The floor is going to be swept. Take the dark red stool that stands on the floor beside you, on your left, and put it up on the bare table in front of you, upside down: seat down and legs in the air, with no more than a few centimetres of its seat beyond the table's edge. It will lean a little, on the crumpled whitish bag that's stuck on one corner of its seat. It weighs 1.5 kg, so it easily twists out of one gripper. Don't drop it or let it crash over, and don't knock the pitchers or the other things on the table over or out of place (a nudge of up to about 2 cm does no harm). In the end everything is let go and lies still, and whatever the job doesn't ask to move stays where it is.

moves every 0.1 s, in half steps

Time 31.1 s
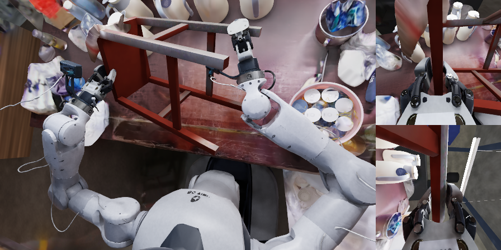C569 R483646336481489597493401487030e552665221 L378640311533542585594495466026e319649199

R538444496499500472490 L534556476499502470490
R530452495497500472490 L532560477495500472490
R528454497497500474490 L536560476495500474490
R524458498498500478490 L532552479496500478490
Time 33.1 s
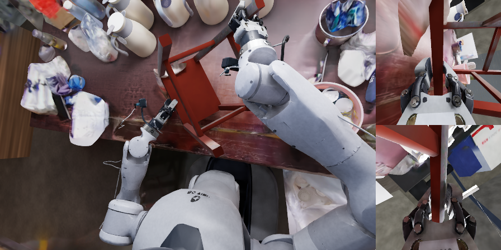C569 R487636336481540590420440510030e549626221 L412699292554530579557419491025e349698170

R503502512492502479490 L556544462490504477490
R503502514492502479490 L557540464490502477490
R506508516492502479490e460450500 L558538462488502477490
R506510516492502479490e458450498 L558538462488502477490
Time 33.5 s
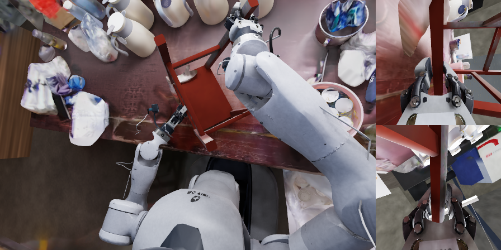C569 R486640338486549586413452513030e543619222 L419709287557529577547412499025e355701165

R505508514492502479490 L559536464490504477490
R507498511499502486490 L540516474494504484490
R507498511499502488490 L534510476497504486490
R507500513497502488490 L538510476496502484490
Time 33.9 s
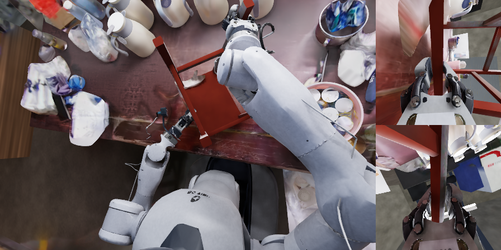C569 R484645339491557582408464515030e536614223 L427717283560528575536407505025e360703162

R509502513499502488490e468474497 L538512474494502484490
R509500511499502490490e471474495 L534506476495504488490
R511492511501504492490 L528498481497504490490
R511490509501504494490 L522496484499502490490
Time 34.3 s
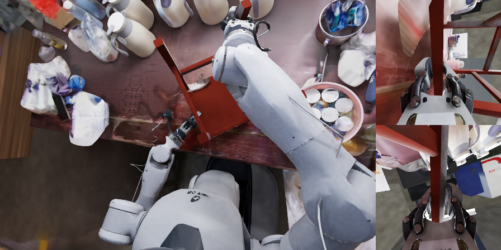C569 R484648340495560580406470517030e531611223 L431721280561528574531405510025e363703160

R509492509501502494490 L522494484499502490490
R511492509501502494490 L521494486499504492490
R511490509e483484494 L517492488501504492490
R509488509e483482494 L517490488501502494490
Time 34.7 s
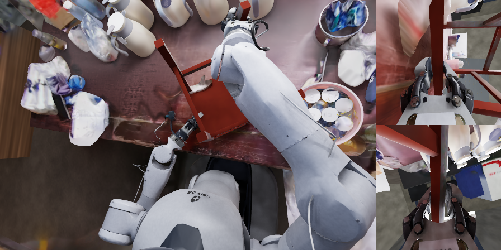C569 R484650340496562578405472517030e528610223 L433723279562527573528405511025e364703159

R511484509504502496490 L519488488501502492490
R511486509503502494490 L519488486501504492490
R511488509504502496490 L517488488501504494490
R511486509504504498490 L515486488501502494490
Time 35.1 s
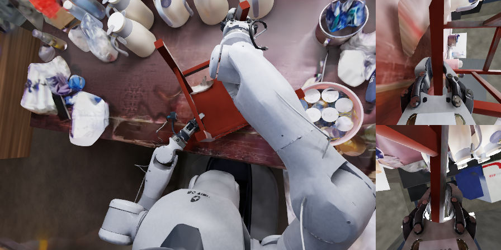C569 R483650340497563578405474517030e526609223 L434724278563527573526404512025e365703159

R511484509506504497490 L513484491
R511484509 L511482491
R511484509 L509482491
R511484509 L509484493
R513484509 L509482493
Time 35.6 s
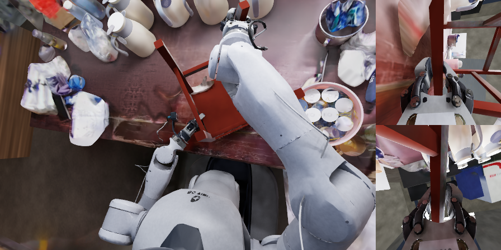C569 R483650340498563578405475517030e526609223 L435724278563527573526404513025e366704158

R513484509 L509482491
R511486507 L507486493
R511486507 L507488493
R511486507 L508488495
R511490507 L508492495
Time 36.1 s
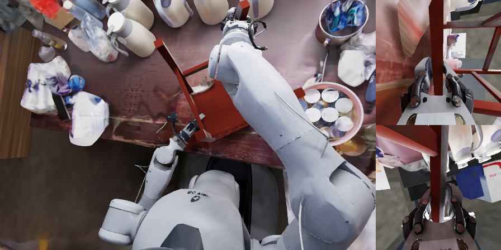C569 R484650341498562578405475517030e526609223 L435723278563526573525404512025e366703158

R511496507 L508496495
R509502505 L508504495
R506504503 L506506495
R506502503 L506506495
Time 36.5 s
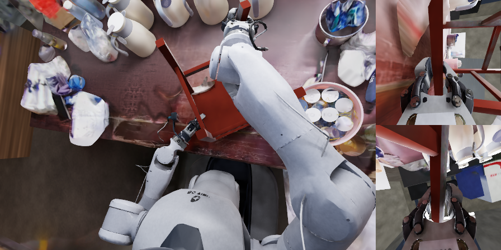C569 R484651341499562579405475518030e526609223 L435724278563525573525404512025e366703158

R506502503e493490495 L504506496
R506504503e491488495 L504506496
R506498503 L506504495
R504500504 L504506496
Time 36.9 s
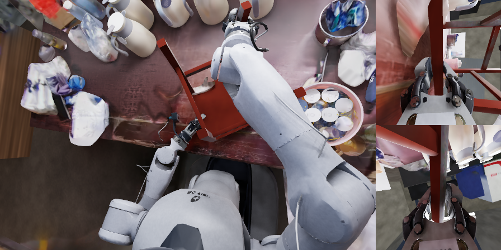C569 R484652341498561579405475518030e525608223 L435725278563524573524404511025e366704158

R500500500 L500500500
hold
hold
hold
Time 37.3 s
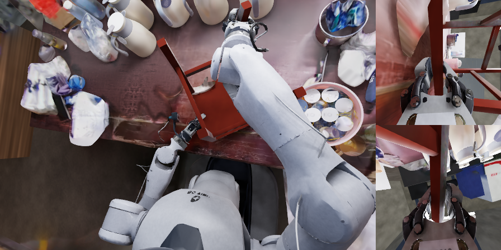C569 R485652341499561579405475518030e525608223 L435725278564524573524404511025e366704158

hold
R500500500498500500540 L500502498500500500531
R500500500498500500540 L500500498500500500531
R498504498498498500540 L500502498500500500525
R495514494496498500532 L500504498500498500507
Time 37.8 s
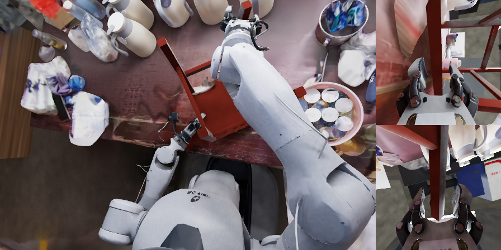C569 R485651342499560580405475518075e525608223 L435725278564524573524403511055e366704158

R498512496496500500519 L500504500
R500500500500500500508 L500500500
R500500500 L500500500
hold
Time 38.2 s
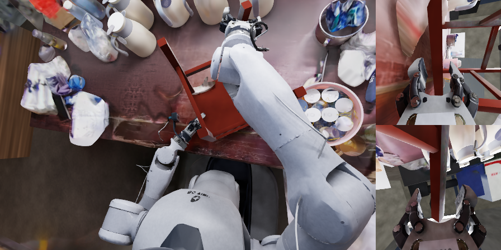C569 R485652341499560580405475518088e525608223 L435725278563524574524404511055e366703158

hold
hold
R499482474 L482494478
R497466450 L464486457
